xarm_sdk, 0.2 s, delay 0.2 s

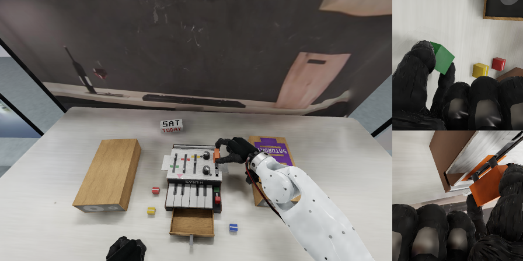R 504 -93 102, 5 84 -54, -100 6 0, 39, tips -10 -116 186, -13 -171 185, -4 -125 121, 9 -128 111, 20 -126 100. L 226 196 26, 23 28 -93, 78 -62 0, 20, tips 5 124 184, -1 163 183, 1 124 124, 13 124 111, 23 124 101. Camera 162 -14 613, 67 1 -74, 1 -100 -1
right.set_servo_cartesian([504.2, -92.7, 102.0, 179.7, 57.4, -93.5])
right.set_gripper_position(346)
right.move_thumb(-10.0, -115.7, 186.0)
right.move_index(-13.1, -171.2, 185.2)
right.move_middle(-3.8, -125.1, 120.8)
right.move_ring(8.8, -127.5, 110.6)
right.move_little(19.9, -125.6, 100.4)
left.set_servo_cartesian([226.3, 195.9, 25.7, 179.8, -21.3, 51.5])
left.set_gripper_position(185)
left.move_thumb(5.1, 123.7, 184.4)
left.move_index(-1.1, 163.4, 182.7)
left.move_middle(1.1, 124.5, 124.0)
left.move_ring(12.8, 124.4, 111.0)
left.move_little(23.3, 123.9, 101.3)

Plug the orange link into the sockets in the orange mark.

right.set_servo_cartesian([503.1, -92.8, 92.6, 179.7, 57.4, -93.4])
right.set_gripper_position(0)
right.move_index(-13.2, -171.2, 185.3)
left.set_servo_cartesian([226.0, 196.6, 26.4, 176.0, -2.2, 57.7])
left.set_gripper_position(0)
